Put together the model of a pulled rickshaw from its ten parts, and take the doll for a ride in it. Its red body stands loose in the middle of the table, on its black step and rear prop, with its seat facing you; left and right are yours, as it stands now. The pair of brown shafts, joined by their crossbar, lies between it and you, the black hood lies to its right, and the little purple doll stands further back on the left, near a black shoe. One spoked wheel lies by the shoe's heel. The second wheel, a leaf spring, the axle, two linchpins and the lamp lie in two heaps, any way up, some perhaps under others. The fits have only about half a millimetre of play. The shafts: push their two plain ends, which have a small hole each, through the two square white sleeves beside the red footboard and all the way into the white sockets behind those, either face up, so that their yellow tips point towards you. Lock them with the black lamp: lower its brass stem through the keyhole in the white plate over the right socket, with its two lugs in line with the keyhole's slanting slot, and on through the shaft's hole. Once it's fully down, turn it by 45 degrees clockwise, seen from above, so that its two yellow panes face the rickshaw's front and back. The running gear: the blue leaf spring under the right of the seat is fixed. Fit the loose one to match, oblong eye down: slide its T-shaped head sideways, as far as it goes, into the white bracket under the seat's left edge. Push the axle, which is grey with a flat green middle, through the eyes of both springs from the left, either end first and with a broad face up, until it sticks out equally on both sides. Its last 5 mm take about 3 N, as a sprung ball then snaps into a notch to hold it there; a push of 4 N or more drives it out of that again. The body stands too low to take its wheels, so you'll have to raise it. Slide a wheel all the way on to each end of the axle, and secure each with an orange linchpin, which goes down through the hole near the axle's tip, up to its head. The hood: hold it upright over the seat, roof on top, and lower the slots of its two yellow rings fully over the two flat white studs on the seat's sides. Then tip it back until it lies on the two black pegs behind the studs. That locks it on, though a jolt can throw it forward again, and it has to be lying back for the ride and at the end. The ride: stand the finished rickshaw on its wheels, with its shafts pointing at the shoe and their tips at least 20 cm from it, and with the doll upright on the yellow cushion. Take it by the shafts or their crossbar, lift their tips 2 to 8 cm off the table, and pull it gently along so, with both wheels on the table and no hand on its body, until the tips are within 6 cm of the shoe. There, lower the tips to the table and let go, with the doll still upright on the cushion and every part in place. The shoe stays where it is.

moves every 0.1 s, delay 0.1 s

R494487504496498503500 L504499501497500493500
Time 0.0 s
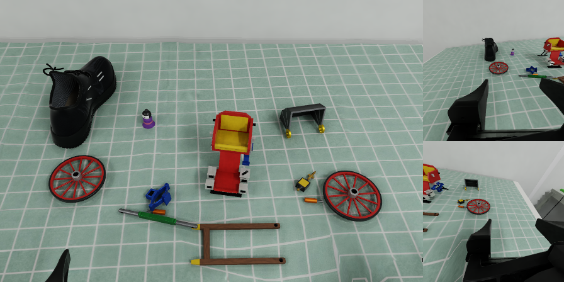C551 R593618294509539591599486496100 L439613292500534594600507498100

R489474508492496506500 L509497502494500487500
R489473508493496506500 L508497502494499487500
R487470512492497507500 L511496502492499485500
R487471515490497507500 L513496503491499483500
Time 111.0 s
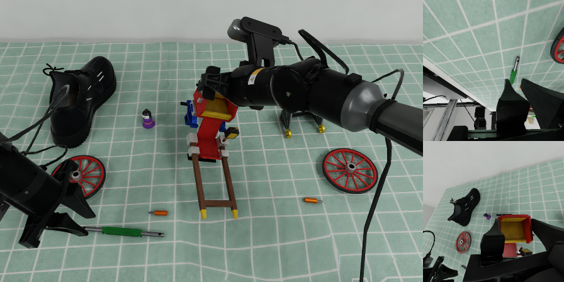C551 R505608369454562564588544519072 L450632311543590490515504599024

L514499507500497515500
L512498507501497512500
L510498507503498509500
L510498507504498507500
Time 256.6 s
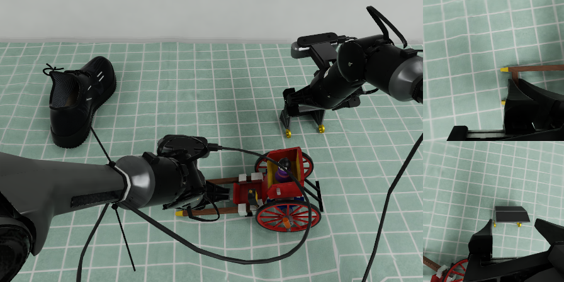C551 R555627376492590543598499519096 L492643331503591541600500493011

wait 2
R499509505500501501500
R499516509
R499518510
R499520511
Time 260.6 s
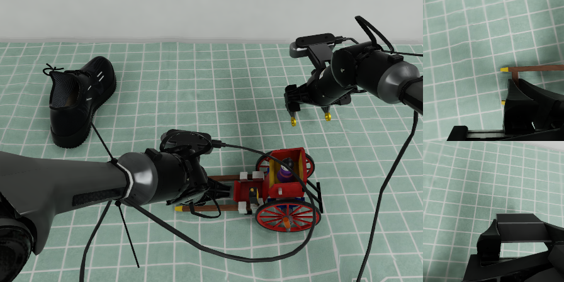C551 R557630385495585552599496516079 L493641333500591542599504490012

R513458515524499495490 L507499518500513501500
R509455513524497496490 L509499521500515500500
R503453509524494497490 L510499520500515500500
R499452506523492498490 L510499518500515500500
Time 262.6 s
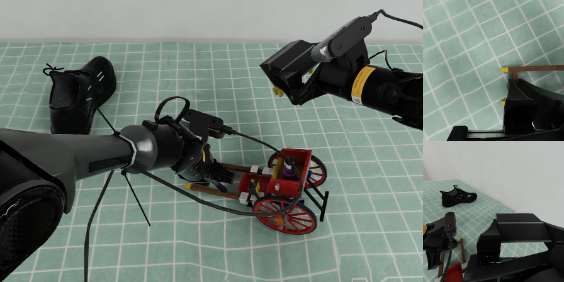C551 R535591368441532574574484565079 L498643344516591538593500462012

R486501462497485501490
R486503460496485501490
R488504462496486500490
R489505460495486500490
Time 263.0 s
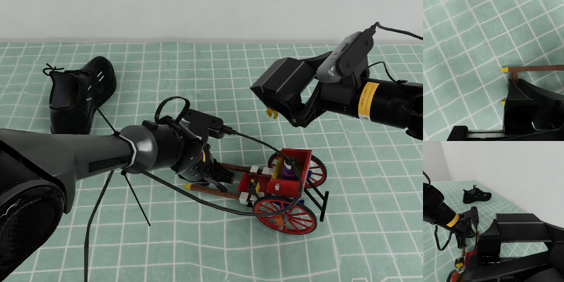C551 R530592356429533562561488578079 L498643344516591538593500462012

R491507458494486499490
R492507459493487499490
R495508463494488499490
R498509468494491499490
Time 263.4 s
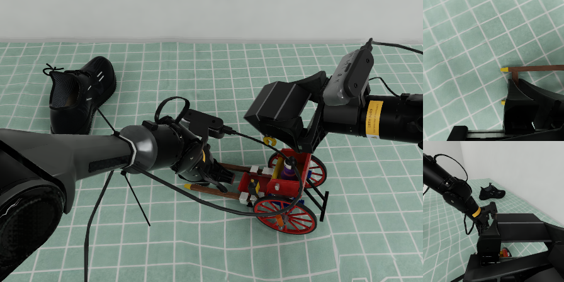C551 R526594344421537549550492586079 L498643344516591538593500462012

R499508473495493499490
R500507477496494499490
R500505482497495500490
R501503487498497500490
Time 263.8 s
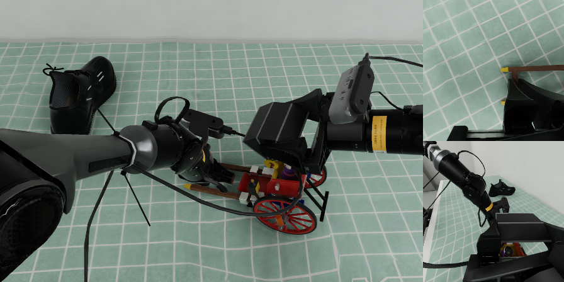C551 R525597335417541537540498592079 L498643344516591538593500462012

R502504492
R503506495
R504507496
R504507497
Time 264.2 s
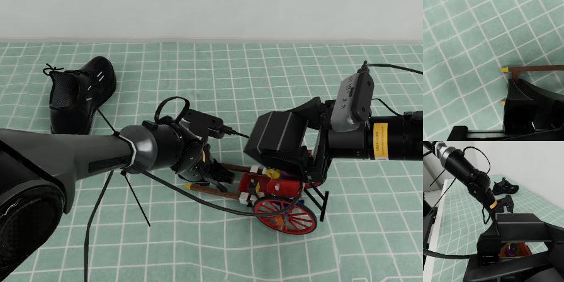C551 R525599332416542534538500593079 L498643344516591538593500462012

R504507497
R503505498
R502503499
R502501500
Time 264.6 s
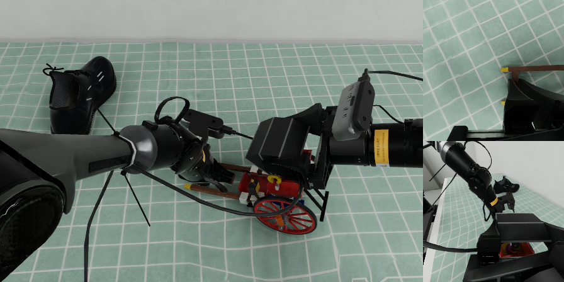C551 R526601331416542534538499593079 L498643344516591538593500462012

hold
hold
hold
hold
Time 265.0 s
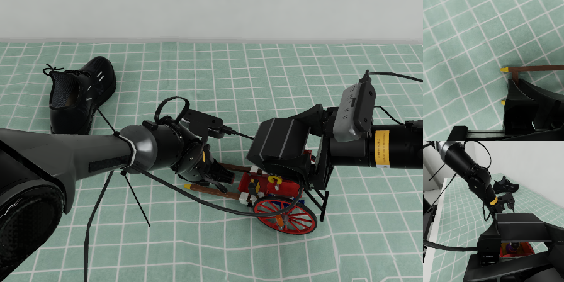C551 R526601331416542535538500592079 L498643344516591538593500462012

hold
hold
hold
R500500501501499500490
R500501503
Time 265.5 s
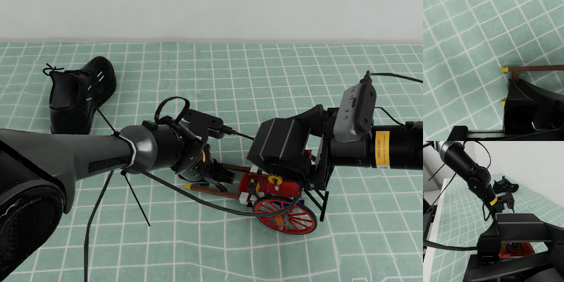C551 R526602331416541535538500592079 L498643344516591538593500462012

R500501503
R500501503
R500500502
R500500502
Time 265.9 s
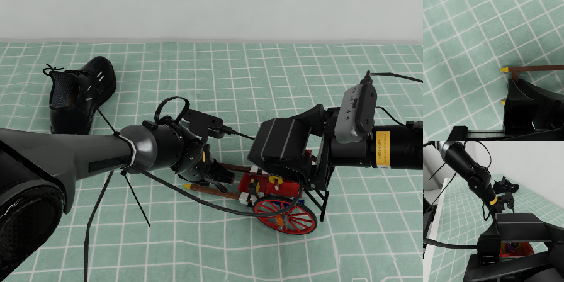C551 R526602331416541535538499593079 L498643344516591538593500462012

R500500502
R499500502
R499500502
hold
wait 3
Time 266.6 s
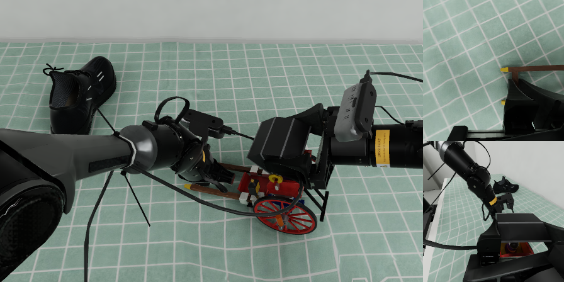C551 R526602332416541535538499593079 L498643344516591538593500462012

hold
R501503499
R501506499
R501506499
R502509498
R503511497
R503510497
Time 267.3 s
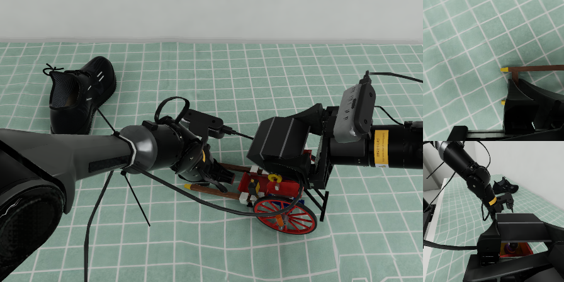C551 R526602332415540535538498593079 L498643344516591538593500462012

R503510497
R503510497
R503510497
R503510497
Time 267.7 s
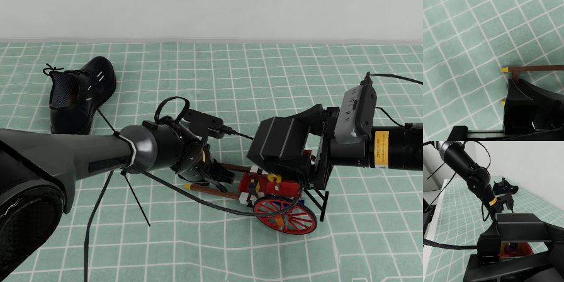C551 R526602332415539535538498593079 L498643344516591538593500462012

R503510497
R503509498
R502509498
R502508498
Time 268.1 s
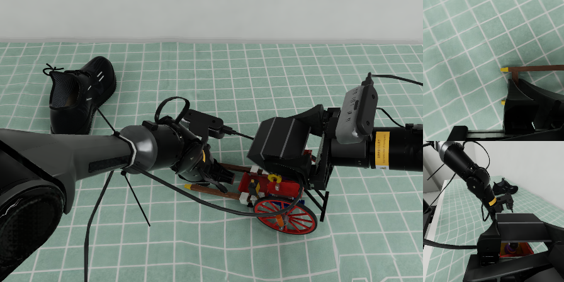C551 R526602332415539536538499592079 L498643344516591538593500462012

R502508498
R501507498
R501507498
R501507498
R501506499
R501506499
R501506499
R501506498
R501506498
R501506499
R501506499
R501506498
R501503498
R501499498
R501496498
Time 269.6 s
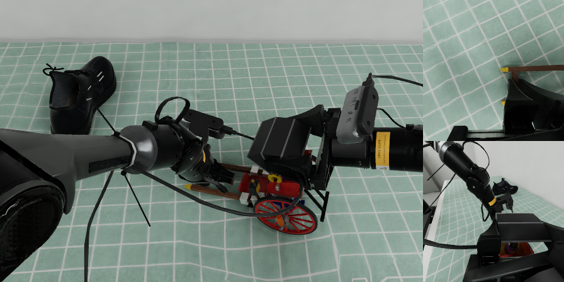C551 R527602332415538536539499592079 L498643344516591538593500462011

R501493497
R500489500
R497483502501501503490
R497482502502501504490
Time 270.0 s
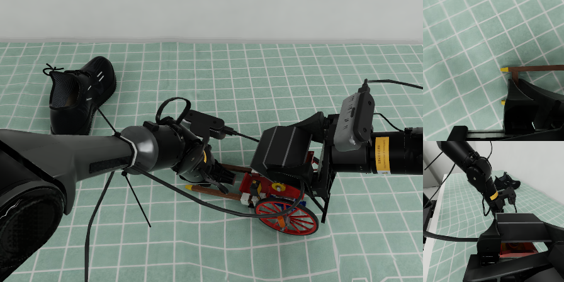C551 R528606330417544534537499593079 L499643344516591538593499462011

R497481502502501504490
R497481502502501504490
R497481502502501504490
R497482502502500504490
R497484502502500503490
R497487502502500503490
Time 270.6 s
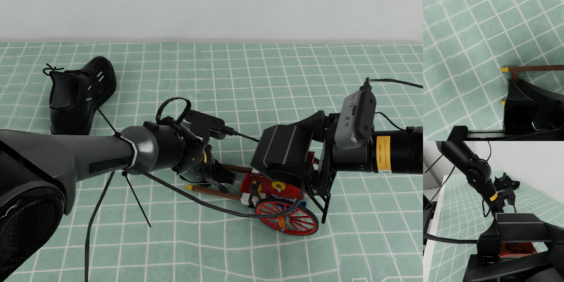C551 R528605330417543534537499593079 L499643344516591538592499462011

R498491501
R498497501
R499499501
hold
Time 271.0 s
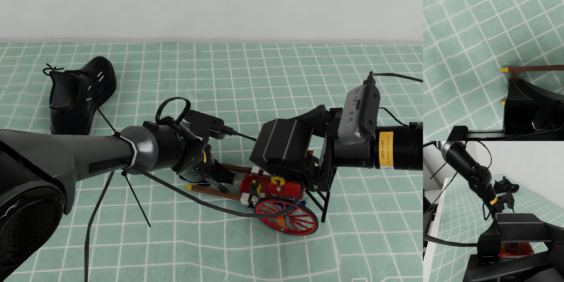C551 R527601331416541535537499593079 L499643344516591538593499462011

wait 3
R499502501
R499502502
R499502501
R499503501
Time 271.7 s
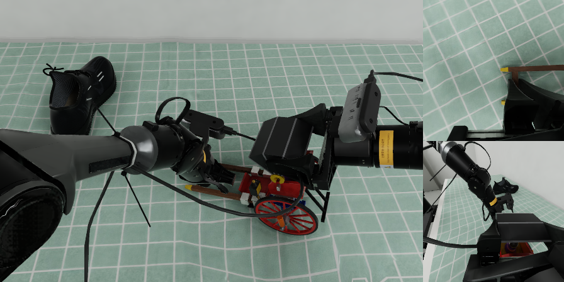C551 R527601331415540535538499593079 L499643344516591538593499462011

R500503501
R500503501
R500503500
R499503500
R500502500
hold
